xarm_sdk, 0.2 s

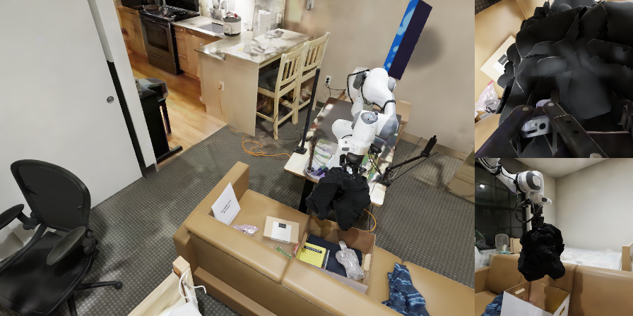R 466 60 703, 1 2 -100, 49 87 2, 52. Camera 1578 46 1680, -65 -36 -66, -48 87 0
arm.set_servo_cartesian([466.0, 60.5, 703.3, 178.8, 0.2, 150.9])
arm.set_gripper_position(502)

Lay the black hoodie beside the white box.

arm.set_servo_cartesian([466.6, 103.5, 702.3, 175.3, 0.4, 150.3])
arm.set_gripper_position(117)
